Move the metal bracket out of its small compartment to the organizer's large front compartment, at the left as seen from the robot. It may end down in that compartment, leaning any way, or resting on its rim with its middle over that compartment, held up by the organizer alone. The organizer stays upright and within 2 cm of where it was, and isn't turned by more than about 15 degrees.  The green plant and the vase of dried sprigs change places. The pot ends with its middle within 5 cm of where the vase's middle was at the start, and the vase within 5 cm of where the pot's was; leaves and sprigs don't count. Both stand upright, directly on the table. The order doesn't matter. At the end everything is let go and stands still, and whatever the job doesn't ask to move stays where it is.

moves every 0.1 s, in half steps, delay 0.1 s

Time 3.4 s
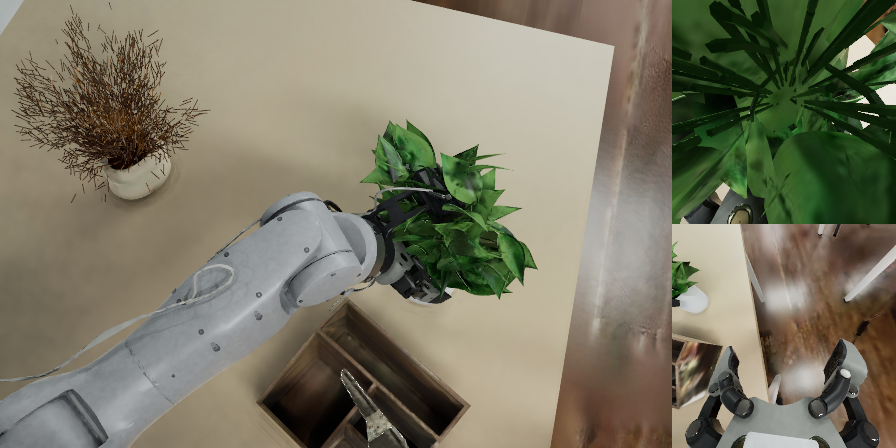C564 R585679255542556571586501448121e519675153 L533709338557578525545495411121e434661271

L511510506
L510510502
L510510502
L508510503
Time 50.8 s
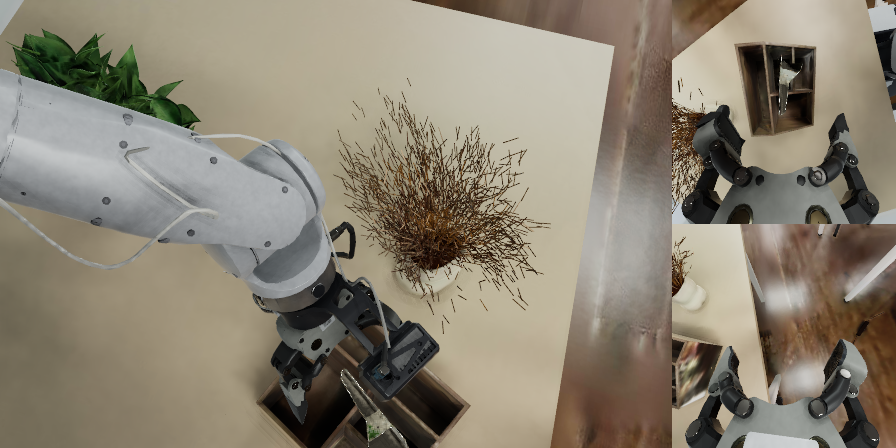C564 R585679255542556571586501448121e519675153 L505679290528589465429494430119e424573304

hold
hold
hold
L505526496503500501460
L506548493504502500460
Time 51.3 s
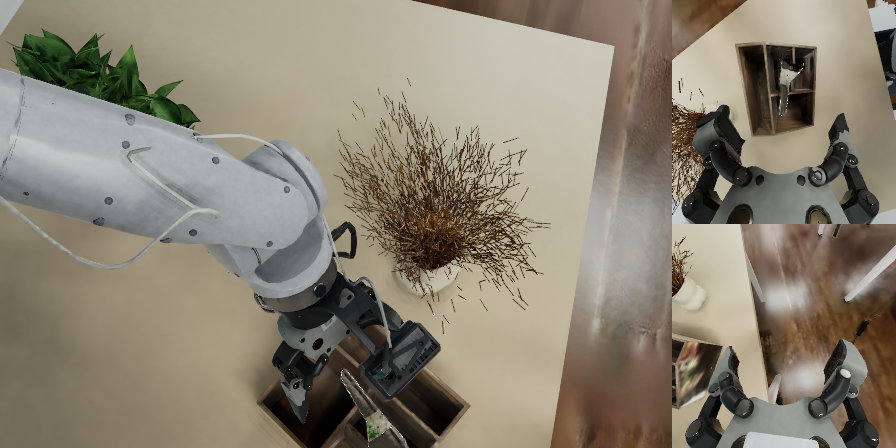C564 R585679255542556571586501448121e519675153 L506681290528590466429495429107e425574305

L501552488504502503460
L502528495501500502460
L503524496501500502461
L505526497502500499476
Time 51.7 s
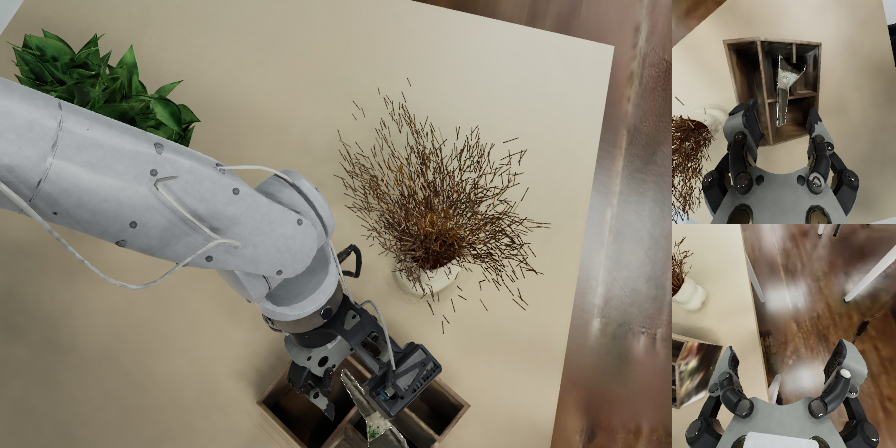C564 R585679255542556571586501448121e519675153 L506688288527591467429495430046e429578305

L504526494500502500491
L503520496
L504516498
L504514498
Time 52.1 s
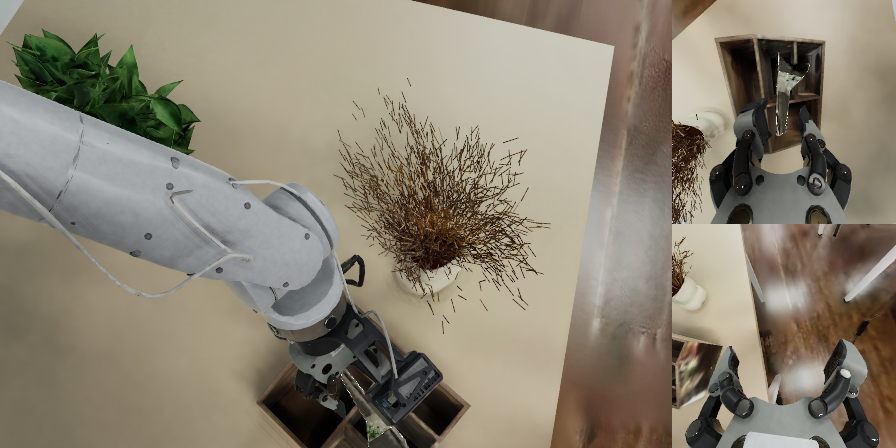C564 R585679255542556571586501448121e519675153 L507693287526591466428495430038e431580306

L504514498
L504514498
L502514499
L503508501
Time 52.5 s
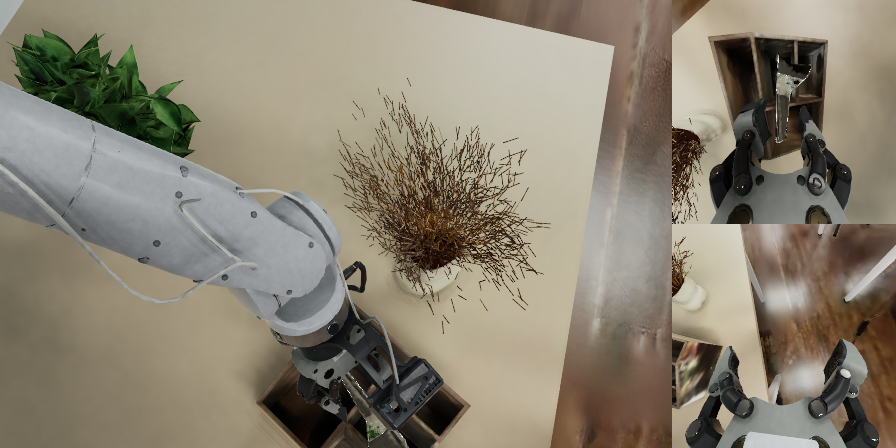C564 R585679255542556571586501448121e519675153 L507695287526591466428495430038e432582306

hold
hold
hold
hold
L500500500502500499462
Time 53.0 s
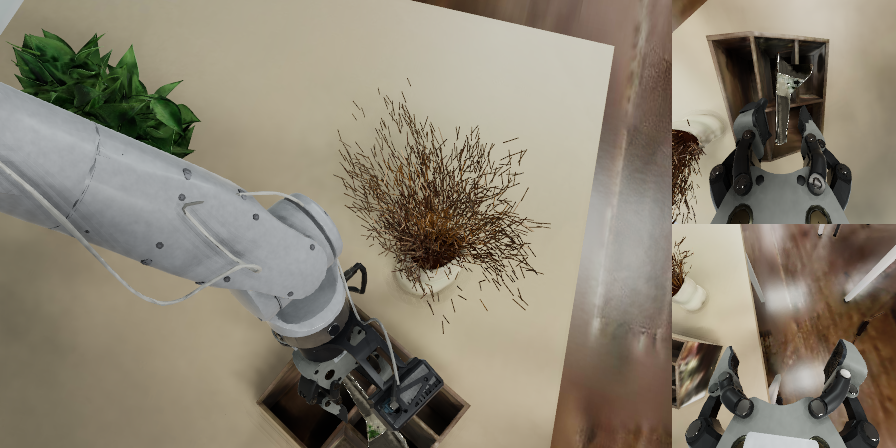C564 R585679255542556571586501448121e519675153 L508696287526591467428495430038e432582306

L500500500502500499462
L499500498500500500476
L500500500500500500483
L500500500500500500483
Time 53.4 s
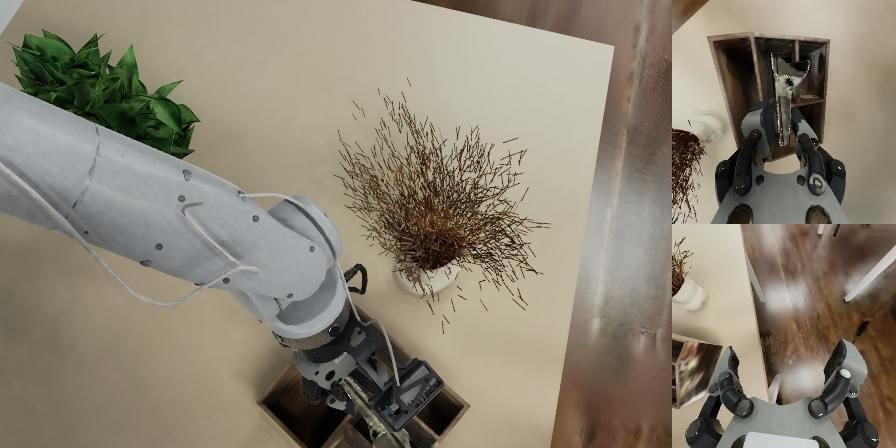C564 R585679255542556571586501448121e519675153 L508696287527591467428496430018e431581306

L498500501500500500483
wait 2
L494462505
L487424510
L490404520
L483406521
